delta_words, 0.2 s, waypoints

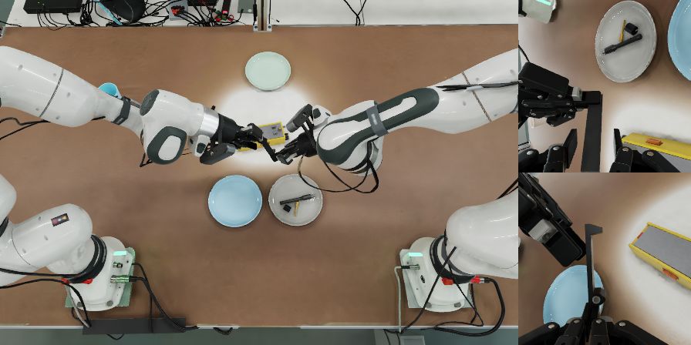R 44 894 389, -71 71 -1, 44 46 77, 5. L -9 855 418, 73 68 2, -68 73 2, 44. Camera 1055, -1 94 35, 100 1 0

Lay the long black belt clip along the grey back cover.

R right 0 close 5 L right 5 away 6 tipaway 1 ccw 1 open 1
